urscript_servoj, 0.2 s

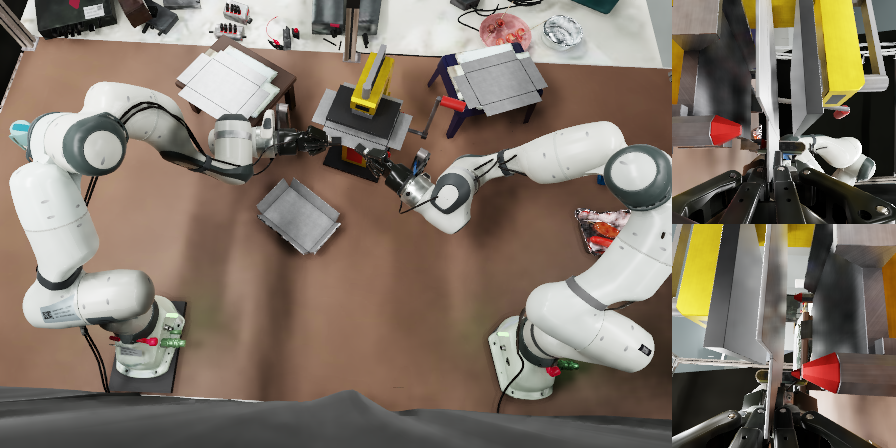R joints -26 50 62 -133 155 123 -125, 484 -39 201, 61 80 2, 4 -1 -100, 3. L joints 10 42 -42 -116 -104 125 71, 507 28 201, 8 -100 0, 0 0 100, 3. Camera -145 14 1286, 35 0 -94, 5 -100 2
servoj([-0.4477, 0.8786, 1.0768, -2.3243, 2.6982, 2.1541, -2.1802]) # right
rq_move(246) # right
servoj([0.1794, 0.7339, -0.7290, -2.0283, -1.8133, 2.1860, 1.2356]) # left
rq_move(246) # left

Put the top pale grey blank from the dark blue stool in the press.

servoj([-0.4393, 0.8967, 1.0482, -2.2940, 2.6270, 2.1787, -2.1340]) # right
rq_move(254) # right
servoj([0.1732, 0.7508, -0.7267, -2.0277, -1.8480, 2.1955, 1.2725]) # left
rq_move(255) # left
